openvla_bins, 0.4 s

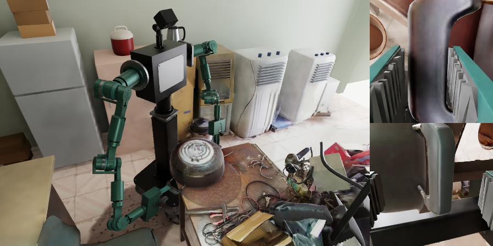R -101 382 1208, 60 -21 77, -17 91 37, 63. L 217 140 1529, 0 98 21, -61 17 -77, 28. Base. Camera 1015, 0 -83 -56

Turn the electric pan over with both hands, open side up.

130 127 131 128 128 127 200 123 125 132 128 126 127 0 128 128 128
